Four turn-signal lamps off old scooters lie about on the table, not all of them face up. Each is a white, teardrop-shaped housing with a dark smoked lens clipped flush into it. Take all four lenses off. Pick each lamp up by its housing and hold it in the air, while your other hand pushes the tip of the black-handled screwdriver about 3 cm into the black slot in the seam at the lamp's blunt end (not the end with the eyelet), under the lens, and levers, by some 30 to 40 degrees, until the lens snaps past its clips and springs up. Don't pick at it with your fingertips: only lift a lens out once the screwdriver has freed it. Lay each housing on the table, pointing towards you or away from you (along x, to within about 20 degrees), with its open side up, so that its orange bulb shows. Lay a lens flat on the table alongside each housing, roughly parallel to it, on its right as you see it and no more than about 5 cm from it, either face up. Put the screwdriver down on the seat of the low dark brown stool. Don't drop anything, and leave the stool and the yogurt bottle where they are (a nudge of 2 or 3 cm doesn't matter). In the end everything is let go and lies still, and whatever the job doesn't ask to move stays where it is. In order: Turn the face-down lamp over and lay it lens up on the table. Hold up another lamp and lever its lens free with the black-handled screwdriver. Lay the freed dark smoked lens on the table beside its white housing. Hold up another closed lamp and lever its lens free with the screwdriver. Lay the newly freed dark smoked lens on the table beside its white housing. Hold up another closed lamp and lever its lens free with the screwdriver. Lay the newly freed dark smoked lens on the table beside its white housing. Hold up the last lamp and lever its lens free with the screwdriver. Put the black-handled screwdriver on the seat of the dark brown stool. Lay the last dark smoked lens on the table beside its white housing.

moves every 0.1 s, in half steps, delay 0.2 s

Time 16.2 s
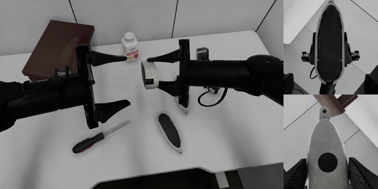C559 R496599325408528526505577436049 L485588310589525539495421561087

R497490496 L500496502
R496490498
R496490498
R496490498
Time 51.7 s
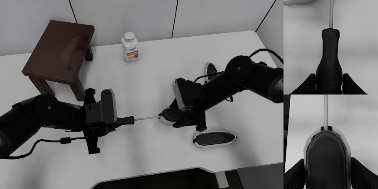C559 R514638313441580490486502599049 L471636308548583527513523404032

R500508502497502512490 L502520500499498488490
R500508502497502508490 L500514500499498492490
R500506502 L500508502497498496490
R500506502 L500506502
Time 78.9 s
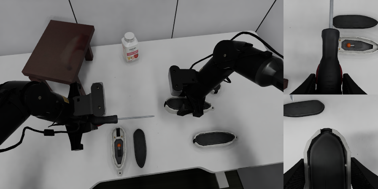C559 R519638322462592494496505600050 L460630307530593522514518403032

R482482484505496511490 L504498513
R481482488505496511490 L505498511
R479480491507498511490 L505498511
R479482491507498511490 L505498511
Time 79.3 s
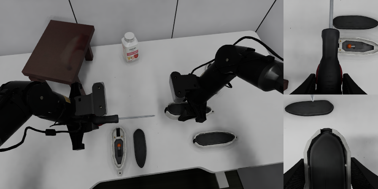C559 R520639318461592491492506600050 L460630307530593522514518403032

R479482493505500511490 L505498511
R478480495505500511490 L505498511
R480476500505502509490 L503498510
R482474502505502509490 L503498506
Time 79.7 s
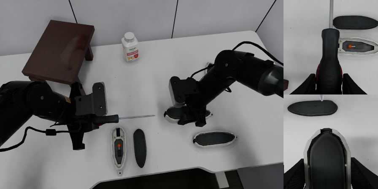C559 R519641316461592491491506599050 L461631308529593522514519403032

R483472504505502509490 L501498504
R483474506505502509490
R483474506505502509490
R485474506505502509490
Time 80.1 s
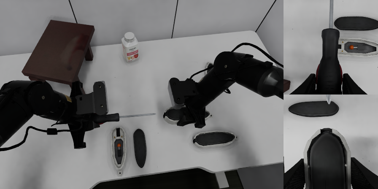C559 R519641316461592491491506599050 L461630308529593523514520403032

R485474504505502509490
R483474504505502509490
R483472504505502509490
R483472506505502509490
R483472506505502509490
R485472506505502509490
R485472506505502509490
R485472506505502509490
R485472506505502509490
R483472506505502509490
R485476504503502508490
R487482504503502506490
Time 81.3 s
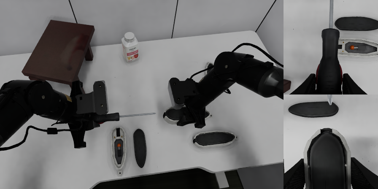C559 R518640316460591492491505599050 L461630309529593523514520403032

R491486505
R491486505
R491488505
R491488505
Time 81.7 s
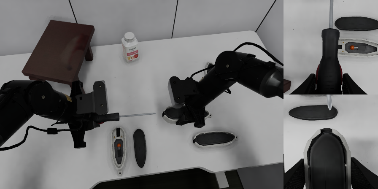C559 R518639316458591492491505600050 L461630309529593523514520403032

R491488505
R491488505
R491488505
R493488505
R496492503
R498496502
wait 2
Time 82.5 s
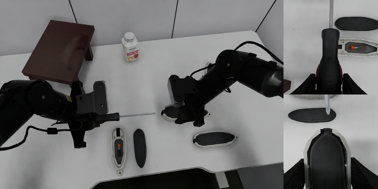C559 R517638316457590493492504600050 L461630309529593523514520403032

R500504502 L502500498500502498490
R500510502 L504500497
R502510502 L504500497
R502516500 L507500495500504500490
R504522499 L509500493
R506522497 L507500495
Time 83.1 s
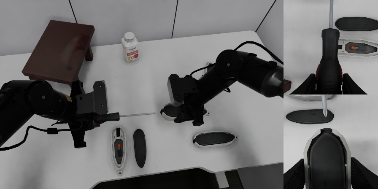C559 R516638317456590495492502600050 L461630309530593524514520403032

R506520497 L504500497
R504518497
R504516497
R505516495494502497490
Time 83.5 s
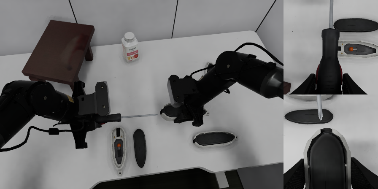C559 R516638317456590495491501600050 L462630308530593523513520403032

R505516495494502497490
R506516497494502497490
R506516497
R504516497
R505516495494500497490
R505516495494500497490
R504516497494502497490
R505516495494502497490
R505516495494502497490
R506516497
R506516497
R504516497
R505516495
R505516495
R504516497
R506516497
R506516497
R504516497
R505516495
R505516495
R504516497
R503512494
R501508492494498497490
R499506490494498497490
R497502490494498497490
R499502492
R501504492
R503506492
R503506494
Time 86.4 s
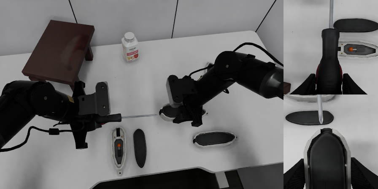C559 R515638317456590495491501600050 L462630308530593523512520403032

R503506494
R505506495
R505506495
R505506495
R503506494
R505506495
R503506494
R502506496
R502506496
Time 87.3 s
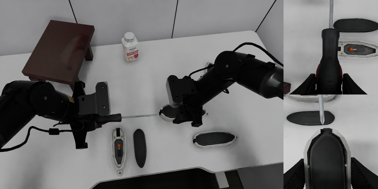C559 R515638317456590494491502600050 L462630308530593523512520403032

R502506496
R502506496
R502506496
R502506496
R502506498
R502504500
R502504500
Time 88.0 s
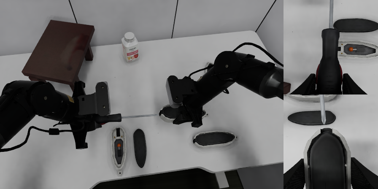C559 R515638316456590493491503600050 L462630308530593523512520403032

R502504500
R502504500
R502504500
R502504500
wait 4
R497500496500498500490 L502500498
R493500491500496500490 L504500497498502500490
R489500489500494500490 L506500497
R487500488500494500490 L506500497500504498490
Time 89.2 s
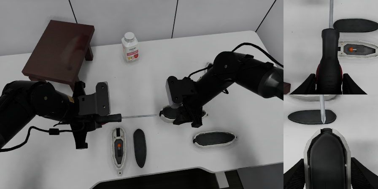C559 R515639316457590493490503599050 L463630308530593523512520403032

R488500486500494500490 L510498497
R488500486502494500490 L510500497500504498490
R493500491 L514500500
R495498495 L518500500
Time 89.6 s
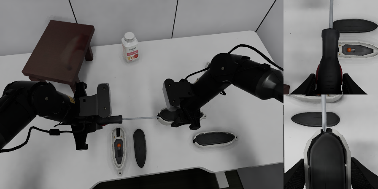C559 R513639314457590492487503599050 L463630307530593522509520402032

R497498496 L522500503
R496498498 L523500507
L525500509
L523498511
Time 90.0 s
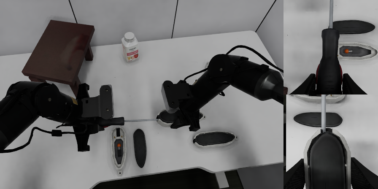C559 R513639313458590491486504599050 L465631306531593520509518402032

R498500500499500508490 L517504510505498495490
R496502501498500514490 L511508509505498491490
R496504500498500514490 L507508509505498491490
R498506502498502516490 L503512508504498486490
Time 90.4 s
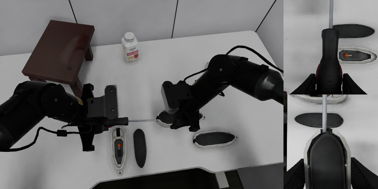C559 R513639312456589489485504599050 L468632306532593521509519402032

R498506504500502518490 L501512508504498484490
R500504504500502514490 L503508508506498487490
R500504504500502516490 L503508508506496487490
R498506504500502518490 L503510508506496487490
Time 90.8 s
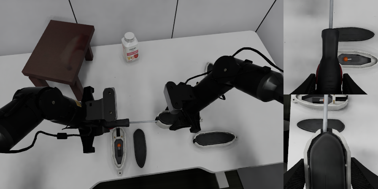C559 R512640312449585488484504599049 L468635306538590521509519402032

R498504504500502516490 L503506508505496489490
R496504503498502516490 L501506508506496487490
R496504503498502518490 L501510508504496484490
R496504501496502516490 L501508506503496488490
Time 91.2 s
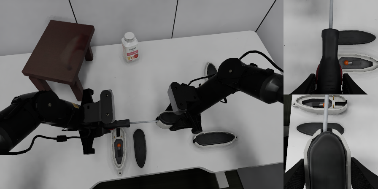C559 R512640312443581488484503599049 L468636307542588522510520402032

R496506501496502516490 L501510506503496488490
R498508502496502518490 L499514506503496488490
R500506500496502514490 L498514504503496490490
R498506500496502516490 L500514504501498488490
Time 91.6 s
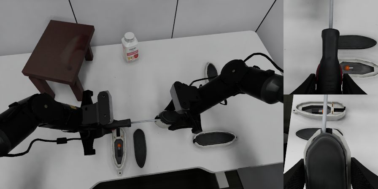C559 R511641313436576487484503599049 L469637307548584524512520403032

R498506500496502518490 L500518504501498488490
R498506498496502516490 L500516504501498490490
R500504498497502510490 L498512502501498494490
L498508502
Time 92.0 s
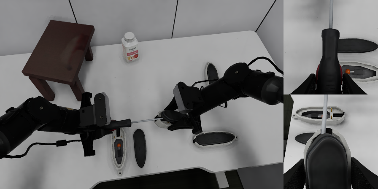C559 R511642313431571487484502599049 L469639307553581525513521403032

L496506501
R502502498 L496506501
R502502496 L496506501
R502502496 L496506501
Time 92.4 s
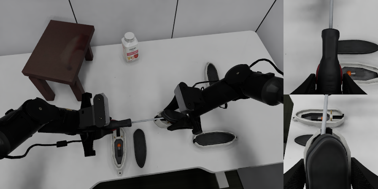C559 R511642313430570487484502599049 L469639307554580526513522403032

L496506500
L496506500
L498504500
hold
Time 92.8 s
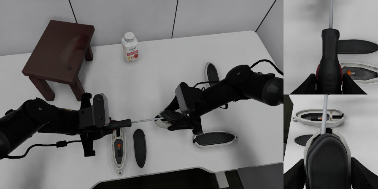C559 R511642313429570487485503599049 L469640307554580525514521403032

hold
R516498500 L484506500
R532496502 L470508498
R535500512493504493490 L450494498497500506490
R530504520488506484490 L438478496497502510490
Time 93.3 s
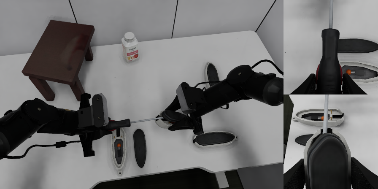C559 R514642313429569487486504599049 L466641308553581526515522404032

R511508528481514475490 L437454500493504521490
R496512536477520471490 L441434507494504530490
R493510527483516478490 L459446507497500526490
R487510527485518476490 L466454502497498524490
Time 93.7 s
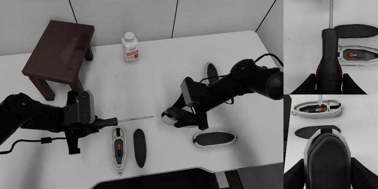C559 R516643317435574485494514599049 L457635309546585523512520403032

R484512530485522474490 L468460502497498524490
R479514538484530470490 L471460503497498524490
R479516542486534468490 L475464503499498522490
R478516544488536468490 L484472502500498516490
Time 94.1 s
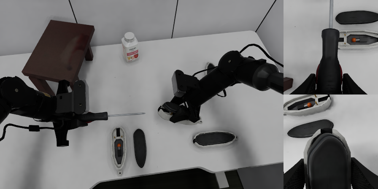C559 R514646322443581484508525597049 L452629310534591522510520402032

R480514546492538469490 L488478501501498512490
R480512548496540469490 L492484499501500506490
R480512548497542471490 L496486500
R478512548499544474490 L498488500
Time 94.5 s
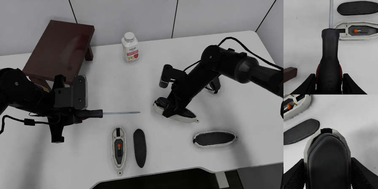C559 R511650328457589487534530589049 L450627310528594521509519402032

R478512550503544476490 L498488502
R478510550505544478490 L498488502
R478508550509546479490 L498488502
R477506552510546481490 L498488502
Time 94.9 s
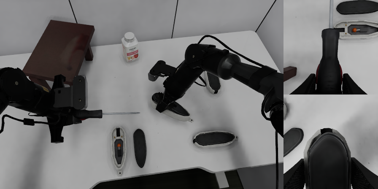C559 R508653333467594491555527579049 L450627310528594521509519402032

R475506551512548483490 L498488502
R475506553514548486490 L498492502
R473504553516548488490 L500494502
R473504555520548488490
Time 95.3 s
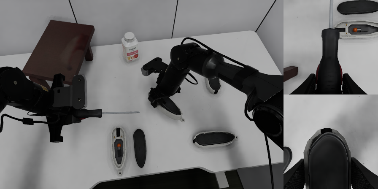C559 R506657339479598500579517559049 L449626310527594522509520402032

R473504555521548491490
R473504555521548495490
R471502555523546497490
R471502555524546499490
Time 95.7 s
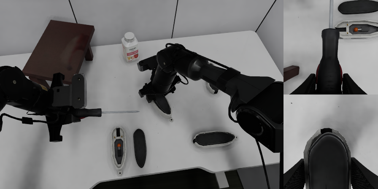C559 R503660344487599509591508540049 L449625310527594522509520402032

R469504555524544499490
R469510553524538501490
R470514551522532503490
R473522543518518504490
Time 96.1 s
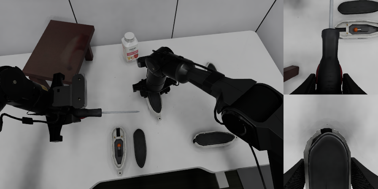C559 R501664350495598518599502516049 L449625310527594522509520402032

R473526537516508504490
R478518530514500504490
R479508524514498504490
R484502518512498503490
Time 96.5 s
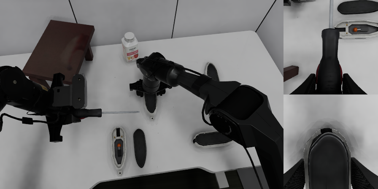C559 R499670354497597522600501508050 L449625310527594522509520402032

R486500514510498503490
R489500511508498501515
R489500509506498501515
R489500509506498501511
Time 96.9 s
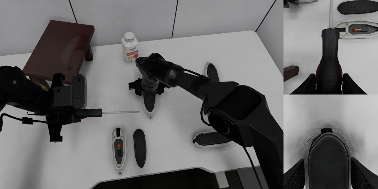C559 R499670355497597524600502508053 L449625310527594522509520402032

R489494511508498503500
R489490511508498503500
R488490513508498503500
R488476515508496503500
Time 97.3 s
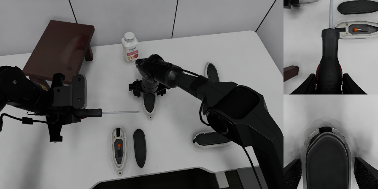C559 R498671355497597524600501508064 L449625310527594522509520402032

R488464515508496501500
R488462515508496501500
R490460513506496501500
R492462513506496501500
R490460513508496503500
R490462513508496503500
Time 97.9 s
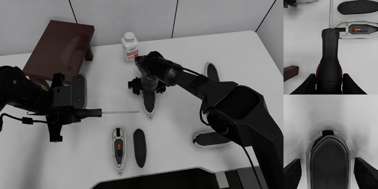C559 R498668355497597524600501509064 L449625310527594522509520402032

R489464511508496503500
R488472513508496503500
R488482515508496503500
R488484513508496503500
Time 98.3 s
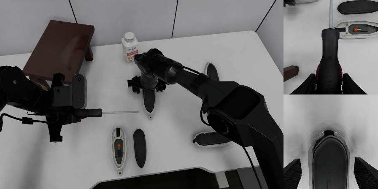C559 R498667356497597524600500510064 L449625310527594522509520402032

R490484513508496503500
R491486511506498503500
R493486511506498503500
R493486511506498503500
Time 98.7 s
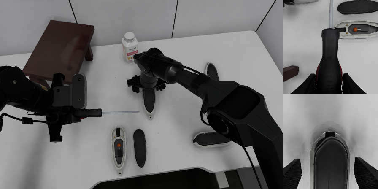C559 R498666356497597524599501511064 L449625310527594522509520402032

R493488511506498501500
R493486511506498501500
R495488511506498503500
R495490509506498501500
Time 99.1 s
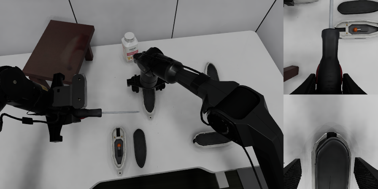C559 R497666356497597524599501511064 L449625310527594522509520402032

R495490509506498501500
R495490509506500501500
R495490509506500501500
R495490509506500501500
R495490509506498503500
R495490511506498503500
R495490509506498501500
R495490509
R495490509
R495490509
R495490509
R495492507
R497494506
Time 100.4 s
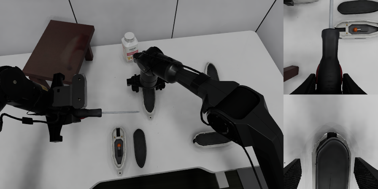C559 R497665356497597524599501511064 L449625310527594522509520402032

R497494506
R497496506
R498496504
R500496502504502502500
R502496500
R504496499
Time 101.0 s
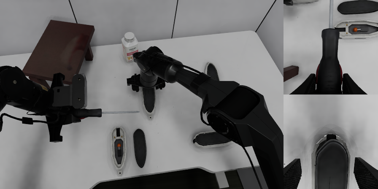C559 R497665357497597525599500512064 L449625310527594522509520402032

R504494499502504502500
R504492500502502502470
R502494500504502502470
R502494500504502502483
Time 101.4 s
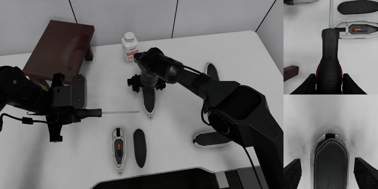C559 R498666356497597525599501511051 L449625310527594522509520402032

R500494502502502502495
R500494502502500500495
R500494502502500500495
R500494502502500500505
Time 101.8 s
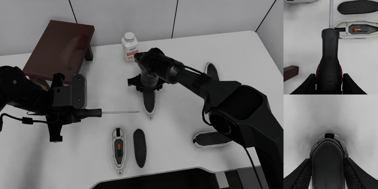C559 R498665356497596526599501510039 L449625310527594522509520402032

R500496502
R500496502
R500494502
R500494502
R500494502
R500494502
R500494502
R500496502
R500496500
R500496500
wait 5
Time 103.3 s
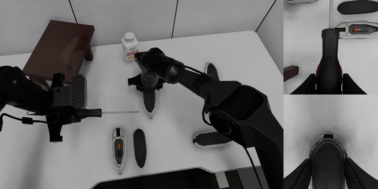C559 R498665357497596527599501510039 L449625310527594522509520402032

R502482500
R502464500498500500500
R530460502492500499500
R558462503484500496500
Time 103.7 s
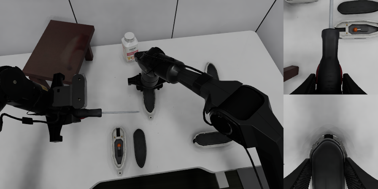C559 R498662357496596527599501510039 L449625310527594522509520402032

R566472504484500496500
R574498505482500498500
R570516503482500500500
R561526499482498500500
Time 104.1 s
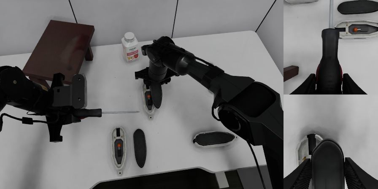C559 R507658358498598522600500510039 L449625310527594522509520402032

R539540497486498500500
R517544494492498501500
R505548495
R499546496
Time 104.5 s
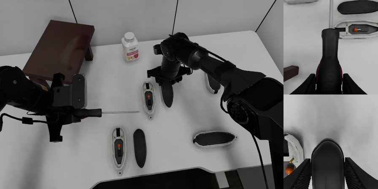C559 R515662359498599515600500509039 L449625310527594522509520402032

R498544498
R500540496
R500536496
R500534496
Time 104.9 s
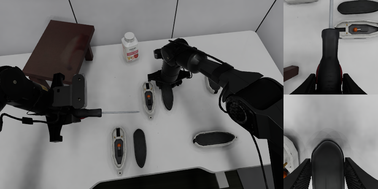C559 R515667359498599516599501510039 L449625310527594522509520402032

R500530496
R500530496
R500532496
R500528496
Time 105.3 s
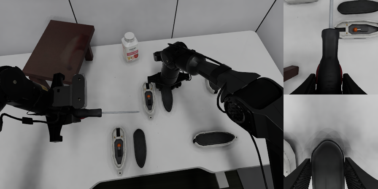C559 R515669359498599516599501510039 L449625310527594522509520402032

R502522496
R503518494496500500514
R503516494496500500511
R502516496496500500506
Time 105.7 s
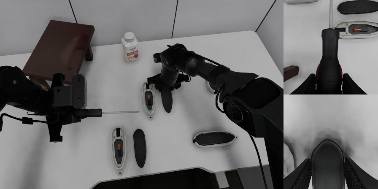C559 R515671359498599516599501510044 L449625310527594522509520402032

R502514496
R502514496
R502514496
R502514496
